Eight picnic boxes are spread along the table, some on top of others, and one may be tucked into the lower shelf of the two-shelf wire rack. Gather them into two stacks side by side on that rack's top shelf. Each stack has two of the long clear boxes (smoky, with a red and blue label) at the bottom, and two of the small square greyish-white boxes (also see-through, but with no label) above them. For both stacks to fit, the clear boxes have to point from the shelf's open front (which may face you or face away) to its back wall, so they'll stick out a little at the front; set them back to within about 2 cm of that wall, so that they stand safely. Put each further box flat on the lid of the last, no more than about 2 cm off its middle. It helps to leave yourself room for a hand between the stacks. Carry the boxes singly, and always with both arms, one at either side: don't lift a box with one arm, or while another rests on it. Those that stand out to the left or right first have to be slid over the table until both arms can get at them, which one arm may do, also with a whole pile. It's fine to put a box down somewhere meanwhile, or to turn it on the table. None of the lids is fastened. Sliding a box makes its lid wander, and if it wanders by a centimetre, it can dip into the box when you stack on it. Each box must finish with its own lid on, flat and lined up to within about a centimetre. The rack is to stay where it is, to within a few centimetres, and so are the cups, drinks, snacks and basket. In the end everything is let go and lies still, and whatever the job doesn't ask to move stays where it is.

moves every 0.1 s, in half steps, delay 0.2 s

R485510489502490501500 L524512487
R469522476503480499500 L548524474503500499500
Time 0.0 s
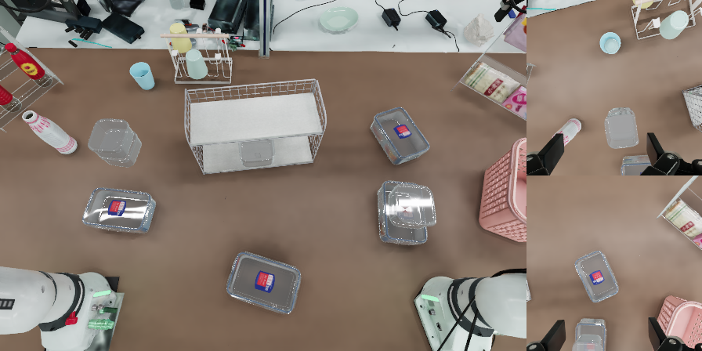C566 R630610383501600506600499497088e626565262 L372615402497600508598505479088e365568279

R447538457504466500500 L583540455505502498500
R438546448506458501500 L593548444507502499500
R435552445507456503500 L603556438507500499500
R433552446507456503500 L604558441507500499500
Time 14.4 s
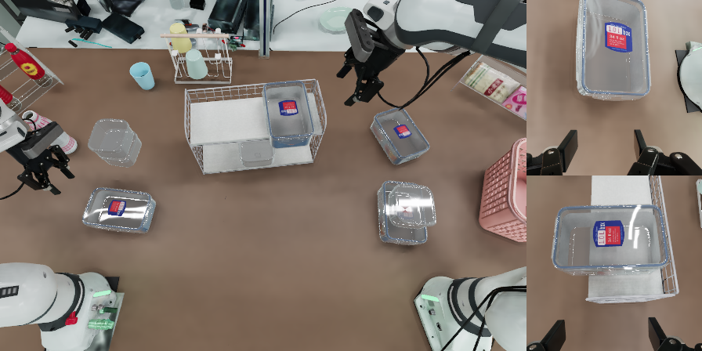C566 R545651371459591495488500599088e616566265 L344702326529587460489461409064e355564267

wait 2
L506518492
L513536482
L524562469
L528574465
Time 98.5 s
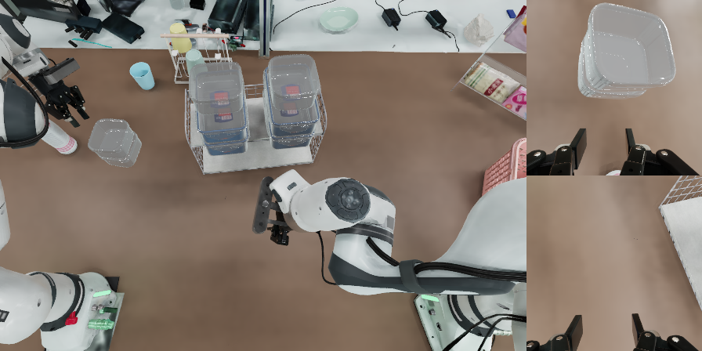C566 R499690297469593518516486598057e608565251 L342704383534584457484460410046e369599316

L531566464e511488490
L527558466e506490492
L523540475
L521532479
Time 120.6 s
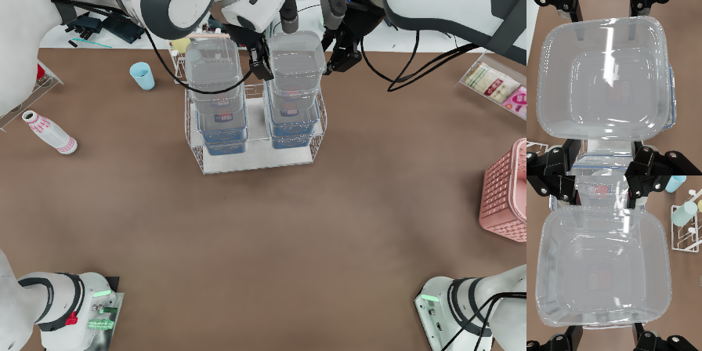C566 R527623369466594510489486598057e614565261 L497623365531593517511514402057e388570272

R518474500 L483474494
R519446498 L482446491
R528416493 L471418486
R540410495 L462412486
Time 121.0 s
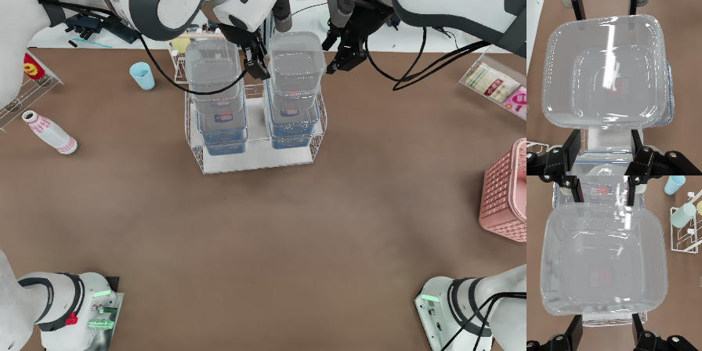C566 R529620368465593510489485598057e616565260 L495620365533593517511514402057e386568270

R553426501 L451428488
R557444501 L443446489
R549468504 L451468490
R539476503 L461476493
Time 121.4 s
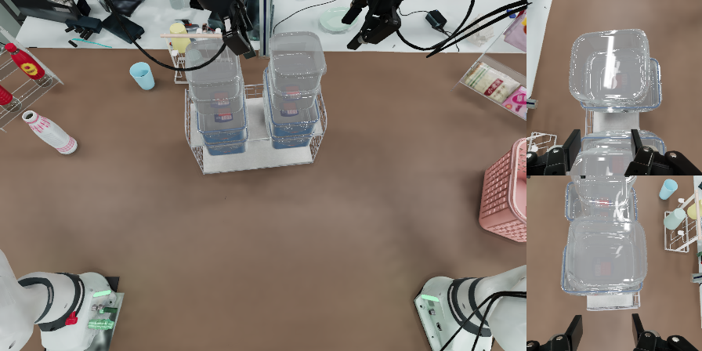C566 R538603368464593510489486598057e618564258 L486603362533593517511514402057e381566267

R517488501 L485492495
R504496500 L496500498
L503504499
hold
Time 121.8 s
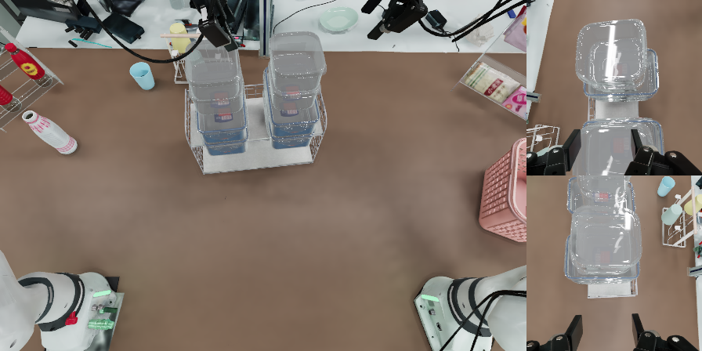C566 R544599368465593510489486598057e619564257 L480599361533593517511514402057e377565264

hold
hold
hold
hold
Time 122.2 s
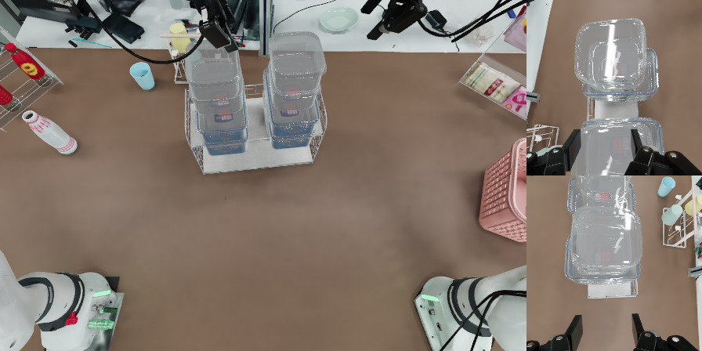C566 R544599368465593509489486598057e619564257 L480599361533593517511514402057e377565264

hold
hold
hold
hold
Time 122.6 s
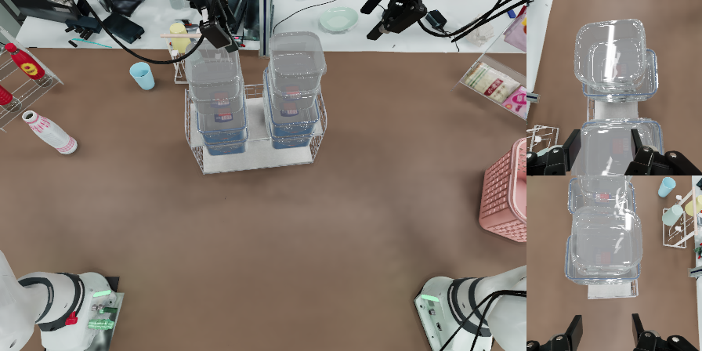C566 R544599368465593509489486598057e619564257 L480599361533593517511514402057e377565264

hold
hold
hold
hold
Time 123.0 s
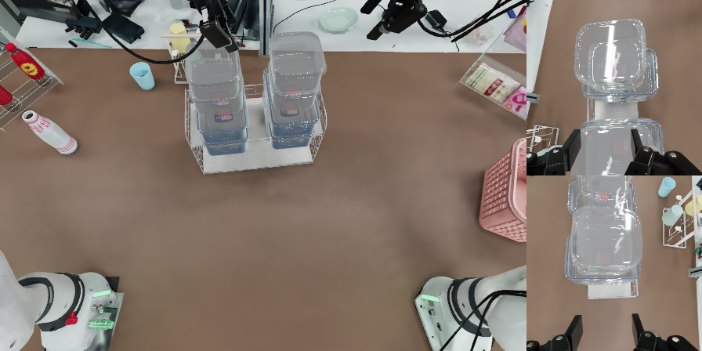C566 R544599368465593509489486598057e619564257 L480599361533593517511514402057e377565264

done
